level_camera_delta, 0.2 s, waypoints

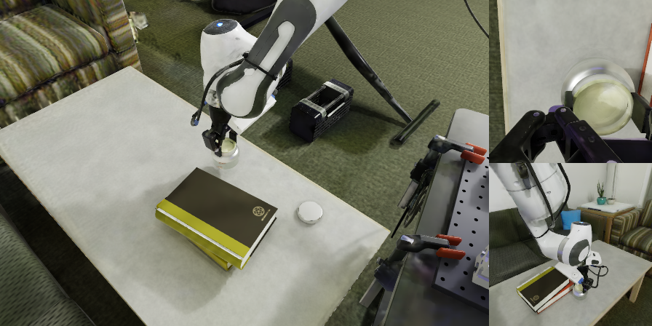R -50 677 664, 0 100 0, -63 0 -78, 58. Camera 771, 0 75 67, 100 0 0

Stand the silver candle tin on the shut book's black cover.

R506423435499491500460
